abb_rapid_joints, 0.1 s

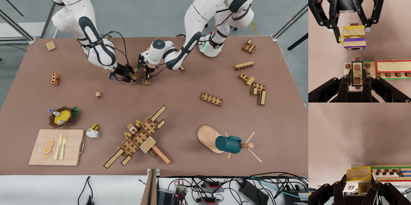R joints 50 11 -6 -149 120 146 25, 293 -140 69, 5 71 -70, -100 7 0, 64. L joints -39 31 -22 -120 10 161 29, 285 -46 64, -2 -26 -97, -100 9 -1, 32. Camera 827 28 939, -34 -2 -94, 0 100 -2
T_ROB_R: MoveAbsJ [50.4,11.0,-5.7,-148.9,120.1,145.8,24.6], vmax, fine, tool0;
T_ROB_R: g_MoveTo 63.8;
T_ROB_L: MoveAbsJ [-39.5,31.2,-22.2,-120.0,9.6,161.2,29.0], vmax, fine, tool0;
T_ROB_L: g_MoveTo 31.6;

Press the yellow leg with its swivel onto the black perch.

T_ROB_R: MoveAbsJ [50.3,13.3,-5.6,-147.8,121.4,145.7,23.1], vmax, fine, tool0;
T_ROB_R: g_MoveTo 23.2;
T_ROB_L: g_MoveTo 0.0;
